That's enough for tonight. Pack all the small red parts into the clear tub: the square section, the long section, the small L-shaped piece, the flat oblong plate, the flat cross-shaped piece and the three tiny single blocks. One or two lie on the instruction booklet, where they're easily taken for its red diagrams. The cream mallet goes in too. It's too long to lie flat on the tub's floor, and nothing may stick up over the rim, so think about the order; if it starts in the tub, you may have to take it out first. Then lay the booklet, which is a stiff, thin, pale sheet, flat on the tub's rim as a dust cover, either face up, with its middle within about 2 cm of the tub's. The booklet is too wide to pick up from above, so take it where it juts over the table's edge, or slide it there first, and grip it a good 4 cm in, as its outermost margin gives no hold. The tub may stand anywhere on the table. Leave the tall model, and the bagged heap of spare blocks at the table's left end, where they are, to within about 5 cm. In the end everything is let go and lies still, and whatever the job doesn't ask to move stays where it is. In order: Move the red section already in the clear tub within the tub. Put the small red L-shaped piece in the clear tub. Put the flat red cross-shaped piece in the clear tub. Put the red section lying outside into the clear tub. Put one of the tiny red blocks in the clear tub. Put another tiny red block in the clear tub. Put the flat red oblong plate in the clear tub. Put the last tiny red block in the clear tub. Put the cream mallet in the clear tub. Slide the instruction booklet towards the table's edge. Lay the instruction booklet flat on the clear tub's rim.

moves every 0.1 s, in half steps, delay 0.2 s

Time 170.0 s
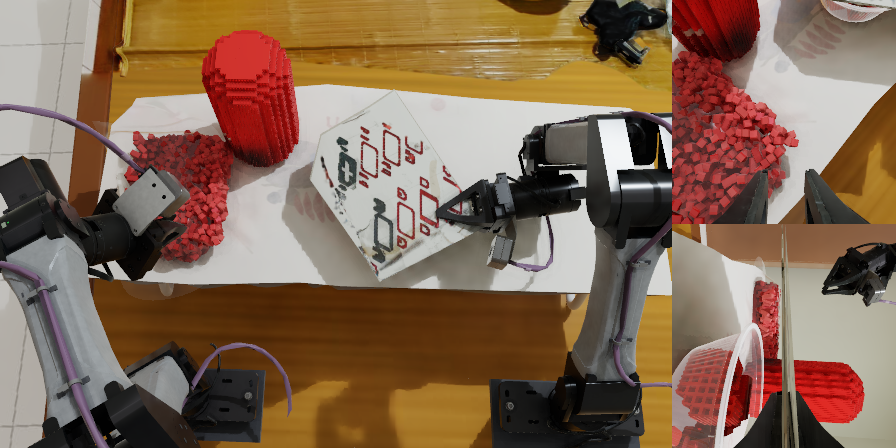C571 R535710328401505487495400497003 L444692318549577541565499424019

R496532502508502501498
R496532502508502501498
R496532502508502503498
R496532502510500503498
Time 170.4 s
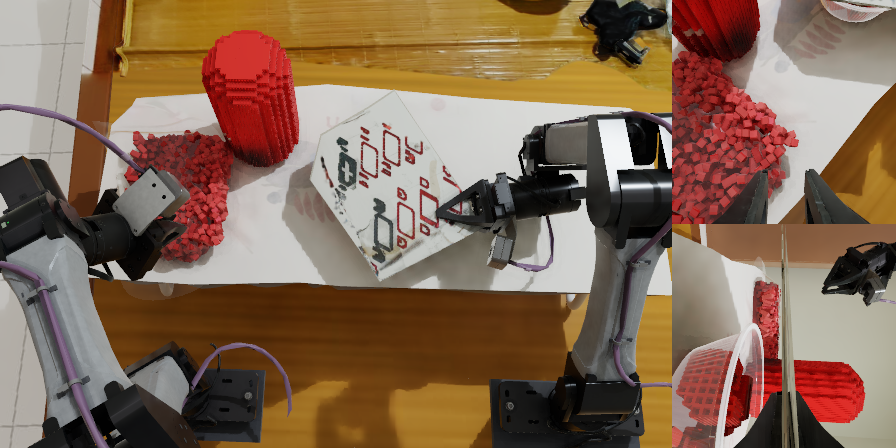C571 R535710328401505487495400498003 L444692318549577541565499424019

R496532500510500501498
R496532500506500501498
R496532498
R496532498506500501498
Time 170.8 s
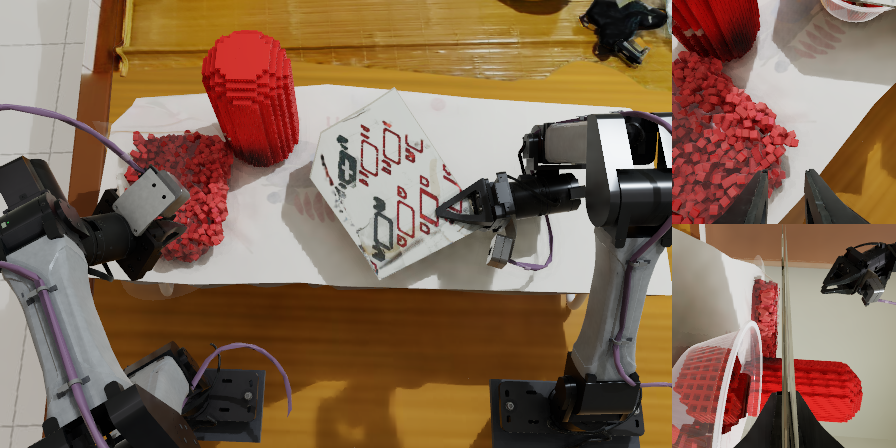C571 R535710328401505487496400496003 L444692318549577541565499424019

R498530500506498499498
R498526502506496497498
R500530502506494497498
R500532504508492497498
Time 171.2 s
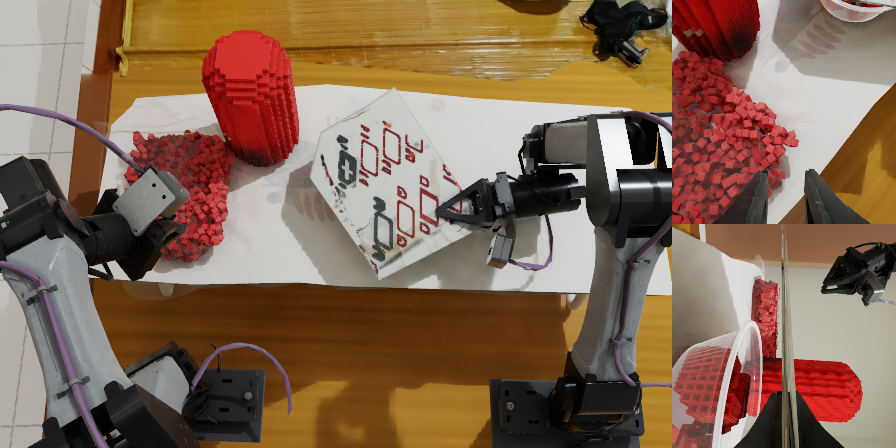C571 R535710328401505487495400496003 L444692318549577541565499424019

R502532504508494497498
R502532502506494497498
R502536500506496497514
R502538500506496497506
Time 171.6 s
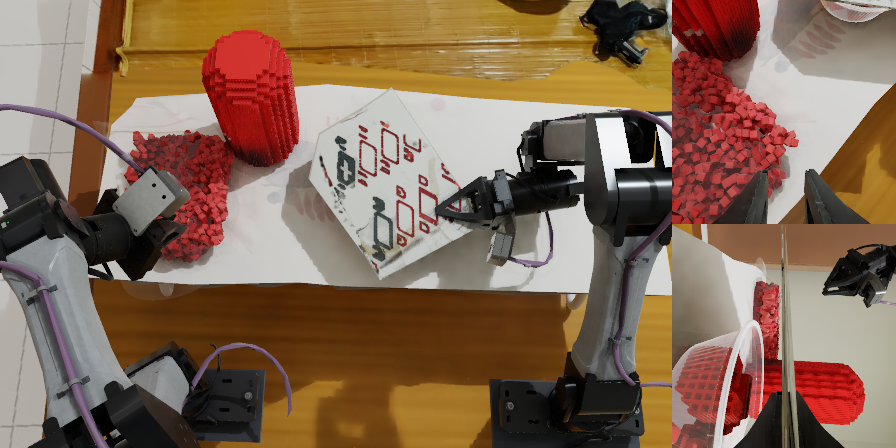C571 R535710329401506485495400497003 L444692318549577541565499424019

R502542502506496497509
R502546502506496499500
R502548502508496499515
R502552500510496499512
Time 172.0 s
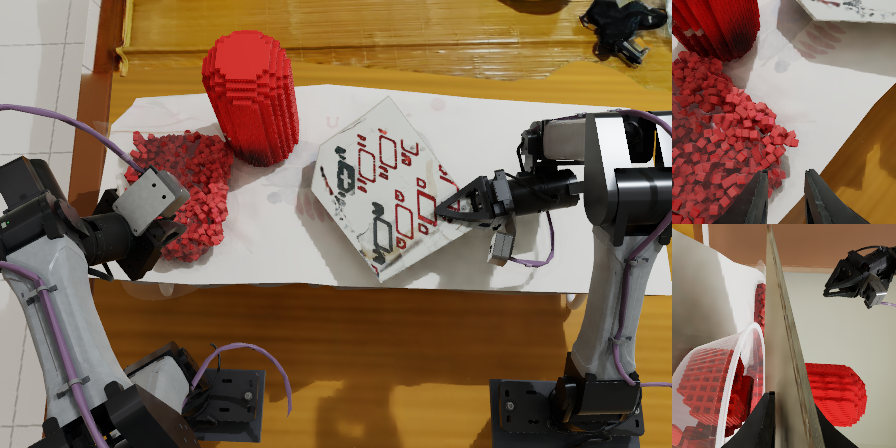C571 R535711329401506485494400497010 L444692318549577541565499424019

R502556498510496499518
R502558498512496499513
R502558498512498499507
R502558496512498499500
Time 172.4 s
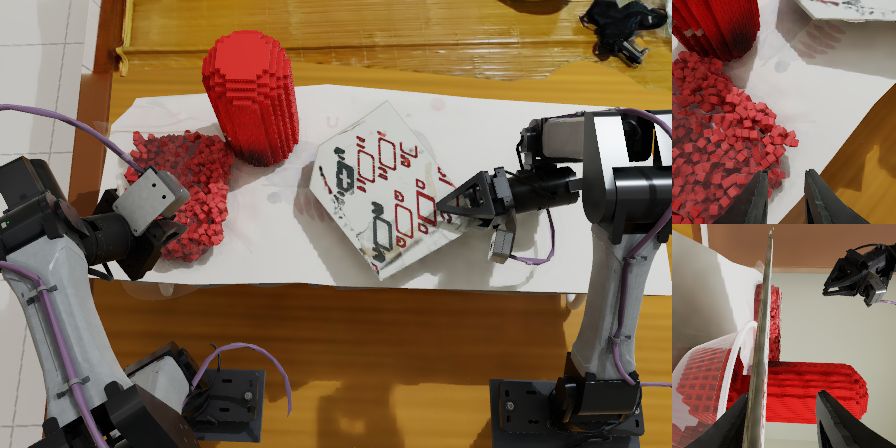C571 R535710329401506484494400499031 L444692318549577541565499424019

R502558496512498499500
R502558496512498499500
R502558496512498499500
R502556496512498499500
R502556496512498499500
R502556496512498499500
R500526498508496499516
R500496498504496498516
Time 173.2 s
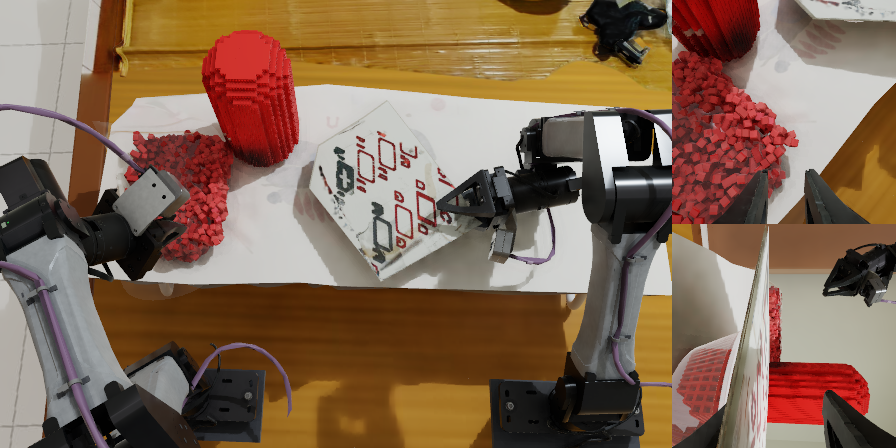C571 R535710329402506483494400500038 L444692318549577541565499424019

R498500496506494495527
R498504496510492495519
R498506496516492495527
R498506498518492496518
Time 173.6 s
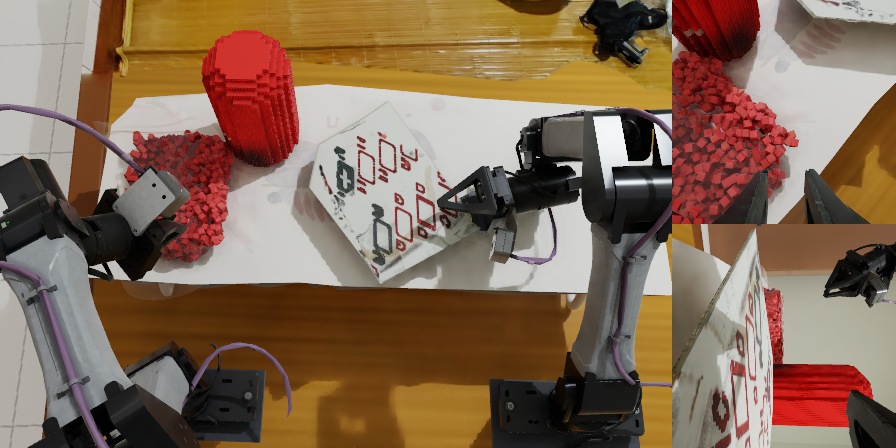C571 R535711329402506482493400503067 L444692318549577541565499424019

R498504500518494496509
R498502502518494498500
R498502502518496498500
R498500504516496499500
